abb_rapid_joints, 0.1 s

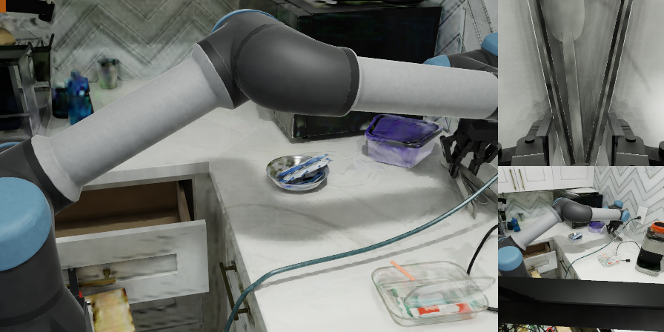R joints -173 -25 36 -104 -81 109, 276 -857 280, 16 -3 -99, 21 98 0, 30. Camera -577 -183 813, 86 -20 -47, -22 -98 0
MoveAbsJ [-173.2,-24.6,35.7,-104.1,-80.6,109.0], vmax, fine, tool0;
g_MoveTo 30.5;

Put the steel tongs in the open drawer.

g_MoveTo 0.0;
